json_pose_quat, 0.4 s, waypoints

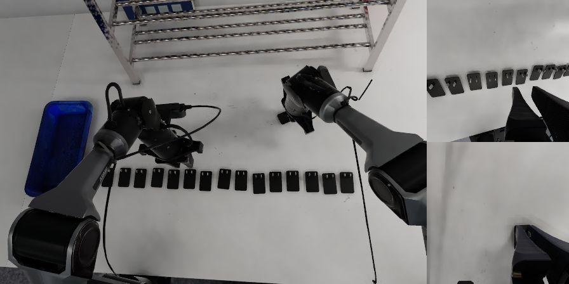R 441 -62 20, 24 0 -97, -90 -37 -23, 15. L 286 203 89, -7 -20 -98, -5 -98 21, 26. Camera 22 20 823, 39 14 -91, 4 -99 -14
{"right": {"position": [0.441, -0.062, 0.020], "rotation": [0.068, -0.822, 0.556, -0.103], "gripper": 0.015}, "left": {"position": [0.286, 0.203, 0.089], "rotation": [0.103, 0.994, -0.030, -0.033], "gripper": 0.026}}

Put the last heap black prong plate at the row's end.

{"right": {"position": [0.443, -0.061, 0.023], "rotation": [0.071, -0.821, 0.557, -0.101], "gripper": 0.009}, "left": {"rotation": [0.103, 0.994, -0.031, -0.033], "gripper": 0.027}}
